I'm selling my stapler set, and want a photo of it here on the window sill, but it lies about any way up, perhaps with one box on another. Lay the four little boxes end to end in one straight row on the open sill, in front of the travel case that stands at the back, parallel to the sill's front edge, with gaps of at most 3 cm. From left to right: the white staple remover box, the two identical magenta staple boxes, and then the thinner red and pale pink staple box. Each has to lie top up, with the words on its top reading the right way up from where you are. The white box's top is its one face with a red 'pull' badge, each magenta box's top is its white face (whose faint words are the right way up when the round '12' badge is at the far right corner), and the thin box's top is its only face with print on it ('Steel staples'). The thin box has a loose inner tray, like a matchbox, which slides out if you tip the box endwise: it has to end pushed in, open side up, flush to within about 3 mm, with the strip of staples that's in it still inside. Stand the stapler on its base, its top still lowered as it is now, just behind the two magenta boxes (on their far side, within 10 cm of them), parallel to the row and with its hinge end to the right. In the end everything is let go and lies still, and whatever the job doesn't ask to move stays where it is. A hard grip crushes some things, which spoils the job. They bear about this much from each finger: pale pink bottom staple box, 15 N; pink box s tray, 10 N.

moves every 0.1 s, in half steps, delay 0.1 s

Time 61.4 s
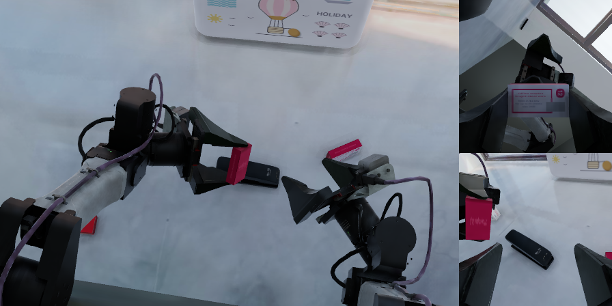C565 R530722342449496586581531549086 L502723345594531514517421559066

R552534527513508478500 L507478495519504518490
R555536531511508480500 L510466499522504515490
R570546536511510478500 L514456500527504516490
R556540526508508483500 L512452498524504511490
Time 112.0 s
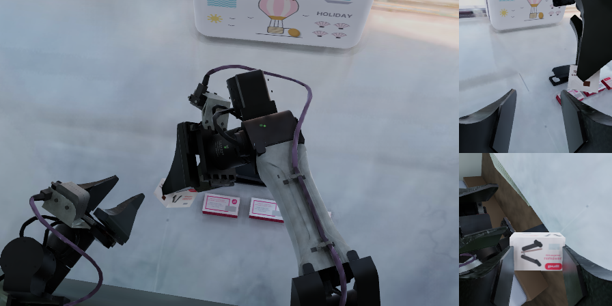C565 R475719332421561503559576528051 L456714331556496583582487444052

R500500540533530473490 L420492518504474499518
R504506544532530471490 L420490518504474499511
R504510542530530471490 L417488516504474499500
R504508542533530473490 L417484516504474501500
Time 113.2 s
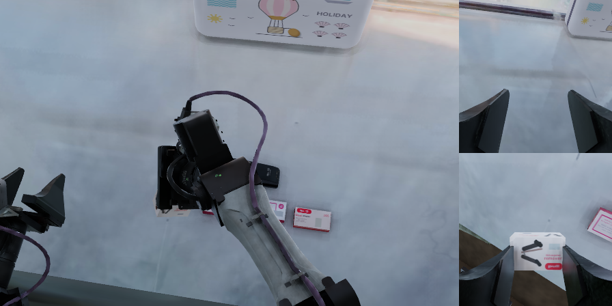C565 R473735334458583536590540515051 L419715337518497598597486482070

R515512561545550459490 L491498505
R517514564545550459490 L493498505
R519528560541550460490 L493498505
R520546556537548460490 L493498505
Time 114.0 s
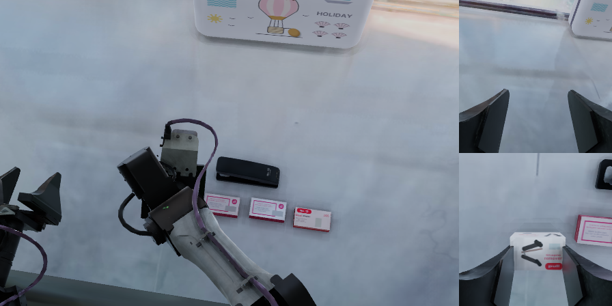C565 R473747337498581558599508492051 L417715338517498599598486483070

R506512540520516487490
R501510538519514489490
R499500538519512491490
R499500538517510492490
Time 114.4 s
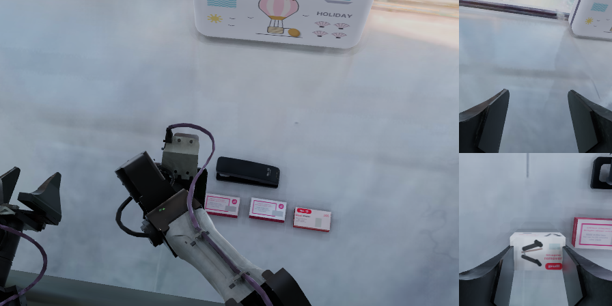C565 R474751337504581559599504488051 L417715338517498599598486483070

R499500538517508492490
R497502539517508492490
R499504536515508492490
R499504535515508492490
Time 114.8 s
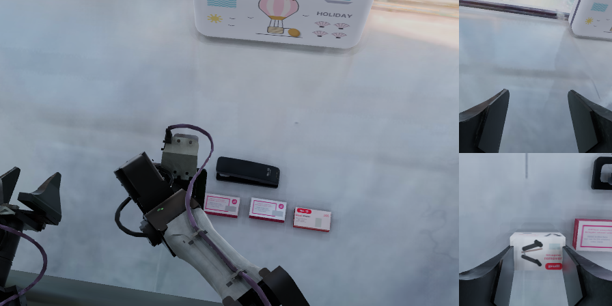C565 R474752338505581559599503488051 L417715338517498599598486483070

R501504532515508492490
R502504530513506492490
R502504530513506492490
R502504530513506492490
R502504530513506494490
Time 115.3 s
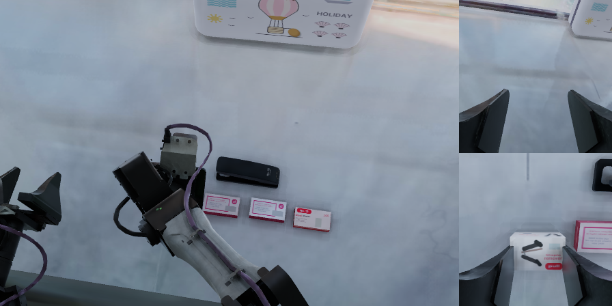C565 R474752339506580560599503487051 L417715338517498599598486483070

R504504526511506494490
R507502517507504495490
R508502513505504493490
R507502509503504495490
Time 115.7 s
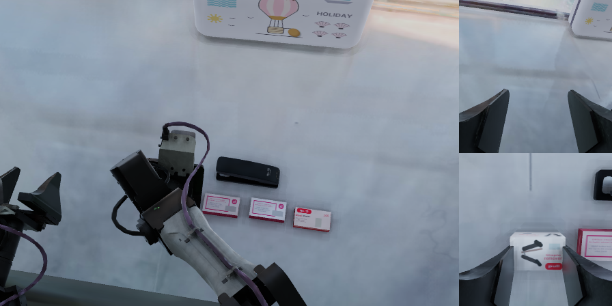C565 R473752341507578563599502486051 L417715338517498599598486483070

R507502505
R506502501
R504502499
R504502499
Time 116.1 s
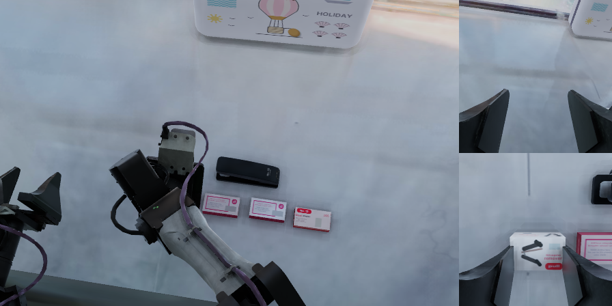C565 R474752342509576564599501485051 L417715338517498599598486483070

hold
hold
R502502498500500498521
R502502498500500498521
R502502498500500498519
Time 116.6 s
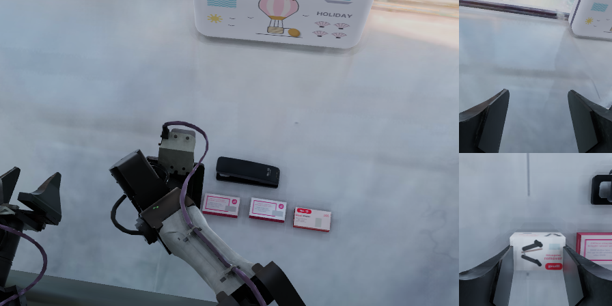C565 R474753342509577564599501485061 L417715338517498599598486483070

R502496500
R500490500
R500490500
R500490500
R499482496
R499476494503498504500
R498454486505496505500
R495434480507494507500
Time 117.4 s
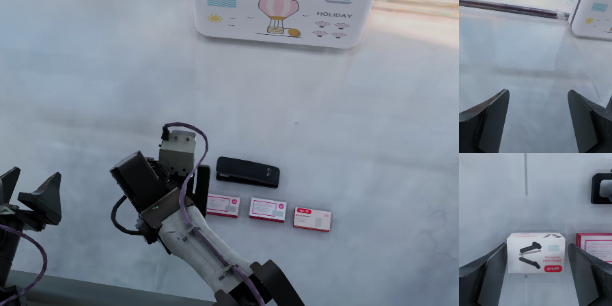C565 R474754342510577563599500484071 L417715338517498599598486483070

R514398474512492510500
R530370471514490512500
R554382480510492511500
R566408495505494507500
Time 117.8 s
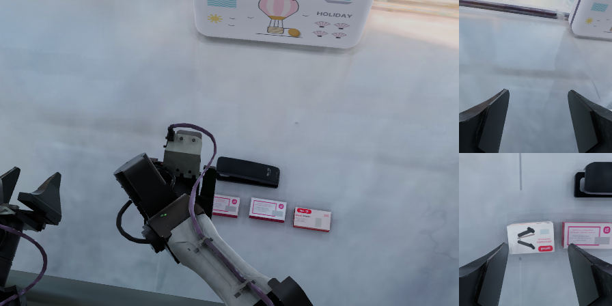C565 R477742339507574567599503486071 L417715338517498599598486483070

R583446500
R564480493494494501500
R557484488492494501500
R559474491494494503500
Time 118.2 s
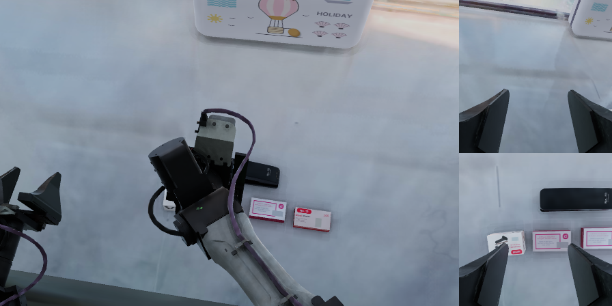C565 R489734341509572569598505482071 L417715338517498599598486483070

R570464496497496505500
R560466495497496505500
R560470497497496505500
R560476493496494503500
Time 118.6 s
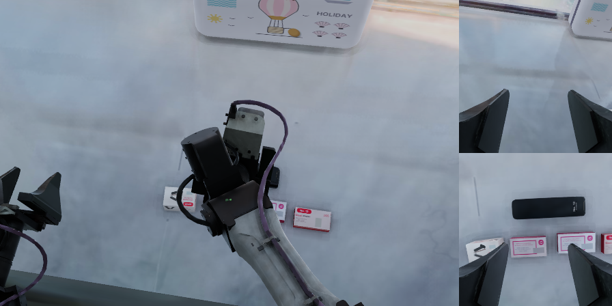C565 R501731343512573567598504479071 L417715338517498599598486483070

R570476494494496503500
R555476492496496503500
R560476495499496504500
R560476495499496504500
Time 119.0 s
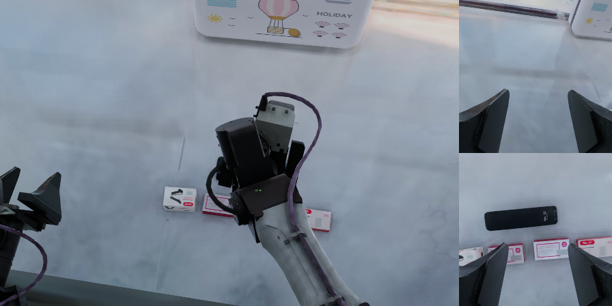C565 R513730345515574565597502475071 L417715338517498599598486483070

R570478498497496505500
R554478498499496504500
R548484497499496504500
R536484497499496504500
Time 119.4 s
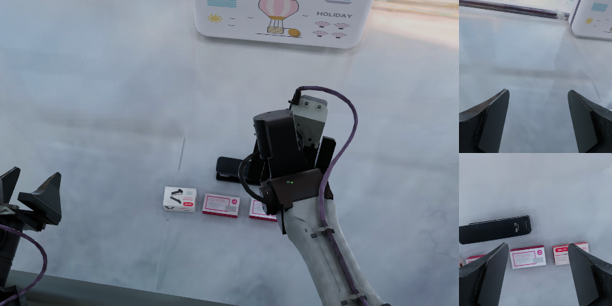C565 R525730347519575563595501470071 L417715338517498599598486483070

R534486497499496506500
R534488499499496506500
R530488500499496506500
R518490499499494504500
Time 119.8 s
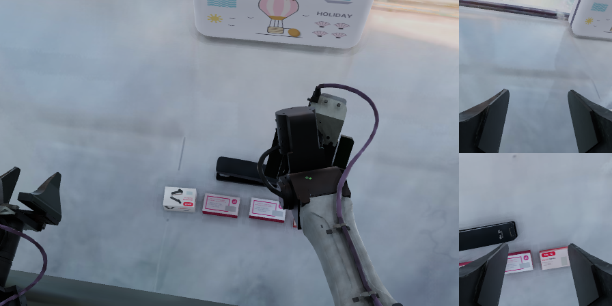C565 R533730347520576562595501468071 L417715338517498599598486483070

R504488499499492504500
R498494498499492504500
R496498501497492507500
R498502502497492507500
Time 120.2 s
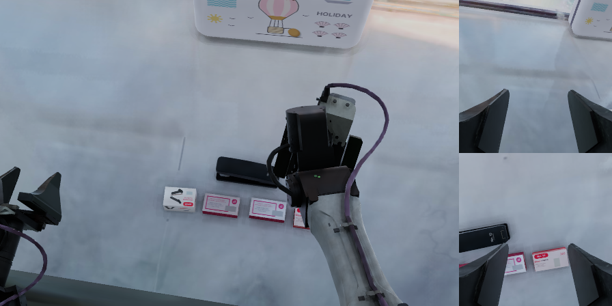C565 R535731347521576561594500467071 L417715338517498599598486483070

R500508502495492505500
R499512504495492505500
R497512505495492505500
R492508503497492507500
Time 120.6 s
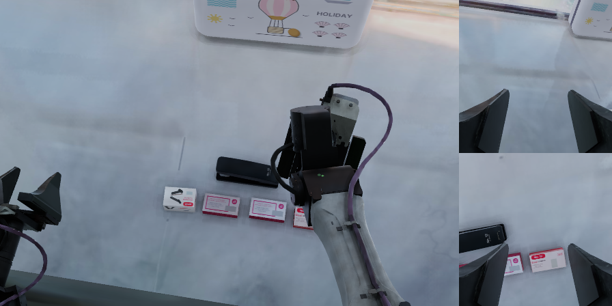C565 R537732347521577560594499467071 L417715338517498599598486483070

R490500503499492506500
R491498505499492506500
R491498505499492506500
R490498503499492506500
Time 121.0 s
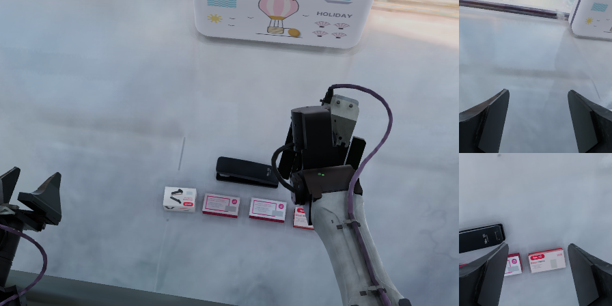C565 R537733347521578559594500467071 L417715338517498599598486483070

R492498503499494504500
R494500501
R496500501
hold
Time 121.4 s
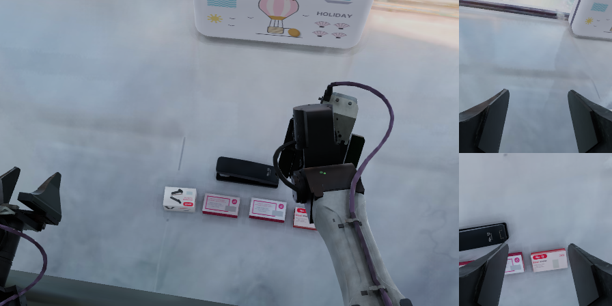C565 R536732348518578560595501470071 L417715338517498599598486483070

hold
hold
hold
hold
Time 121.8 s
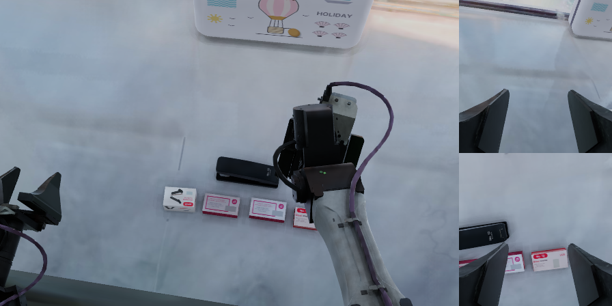C565 R536732347517579559595502470071 L417715338517498599598486483070

hold
hold
hold
hold
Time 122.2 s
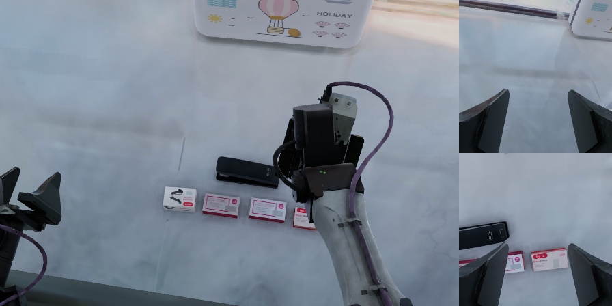C565 R536732347517579559595502470071 L417715338517498599598486483070

hold
hold
hold
hold
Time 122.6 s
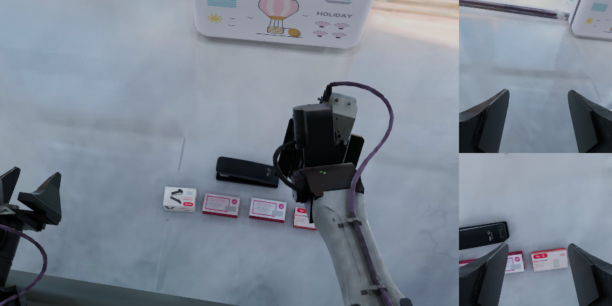C565 R536732347517579559595502470071 L417715338517498599598486483070

hold
hold
hold
hold
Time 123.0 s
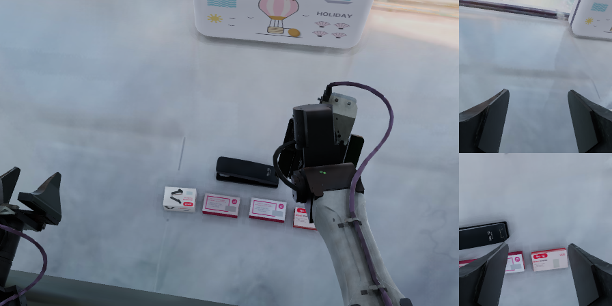C565 R536732347517579559595502470071 L417715338517498599598486483070

done
